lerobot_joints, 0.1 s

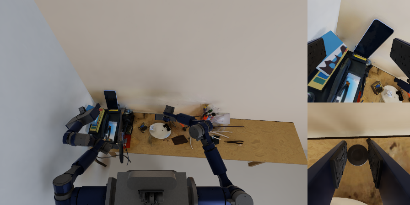R joints -161 -113 124 -58 115 44 79, 576 -106 25, 47 -4 -88, -8 -100 0, 27. L joints -135 -102 114 -146 20 142 -34, 458 358 383, 78 -2 -62, 27 -89 37, 86. Camera -1 1 1294, 49 -1 -87, 0 -100 1
{"right_j1.pos": -161.1, "right_j2.pos": -112.7, "right_j3.pos": 123.9, "right_j4.pos": -58.4, "right_j5.pos": 114.8, "right_j6.pos": 43.9, "right_j7.pos": 78.6, "right_grip.pos": 31, "left_j1.pos": -135.0, "left_j2.pos": -102.0, "left_j3.pos": 113.7, "left_j4.pos": -145.9, "left_j5.pos": 20.5, "left_j6.pos": 142.2, "left_j7.pos": -33.7, "left_grip.pos": 100}

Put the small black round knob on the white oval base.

{"right_j1.pos": -159.6, "right_j2.pos": -112.5, "right_j3.pos": 124.3, "right_j4.pos": -59.6, "right_j5.pos": 115.4, "right_j6.pos": 44.2, "right_j7.pos": 78.6, "right_grip.pos": 0, "left_j1.pos": -134.8, "left_j2.pos": -101.7, "left_j3.pos": 113.4, "left_j4.pos": -146.1, "left_j5.pos": 20.3, "left_j6.pos": 142.3, "left_j7.pos": -33.5, "left_grip.pos": 100}
